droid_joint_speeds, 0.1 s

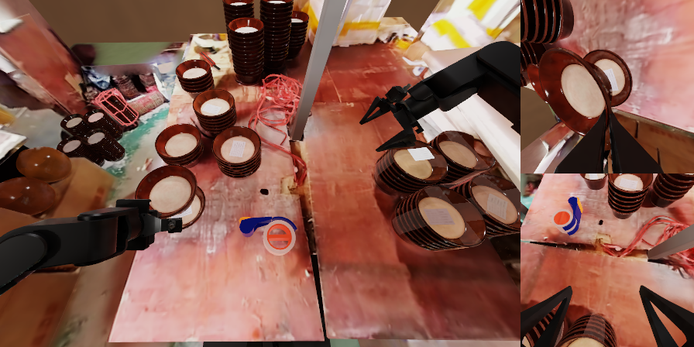R joints -59 48 56 -63 -31 89 15, 556 -284 229, -9 60 -79, 99 14 0, 99. L joints -15 -60 -16 131 7 -40 -60, 346 292 158, 45 1 -89, -89 2 -45, 5. Torso joints 20. Base. Camera 217 28 599, 50 0 -87, 0 -100 0

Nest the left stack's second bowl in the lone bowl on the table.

[0.00, 0.00, 0.00, 0.00, 0.00, 0.00, 0.00, 0.01, -0.03, 0.13, -0.14, -0.10, -0.28, 0.00, 0.16, 1.00, 0.000, 0.000, 0.000, 0.00]
